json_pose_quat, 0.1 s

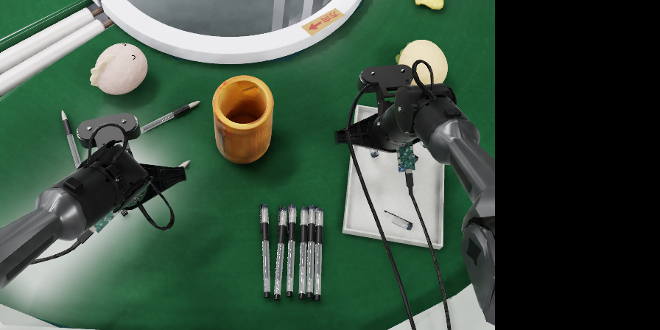R 465 -235 38, 31 4 -95, -12 99 1, 25. L 358 155 72, 35 11 -93, -26 97 2, 20. Camera 7 -9 850, 45 -1 -89, 0 -100 2
{"right": {"position": [0.465, -0.235, 0.038], "rotation": [0.157, -0.060, 0.986, 0.012], "gripper": 0.025}, "left": {"position": [0.358, 0.155, 0.072], "rotation": [0.182, -0.127, 0.975, 0.034], "gripper": 0.020}}

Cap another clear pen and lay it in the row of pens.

{"right": {"position": [0.465, -0.235, 0.039], "gripper": 0.026}, "left": {"position": [0.380, 0.185, 0.068], "rotation": [0.182, -0.142, 0.973, 0.026], "gripper": 0.021}}
